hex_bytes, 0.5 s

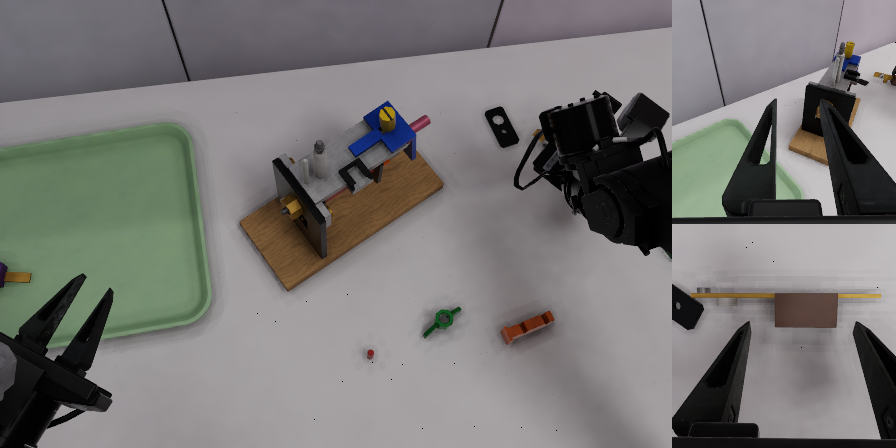R 291 869 394, 21 84 50, 79 16 -59, 63. L -209 656 185, 46 0 89, 89 0 -46, 25. Camera 912, 0 93 36, 100 0 0

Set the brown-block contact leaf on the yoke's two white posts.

7FE7F18E0800800800555800800800800800800B88
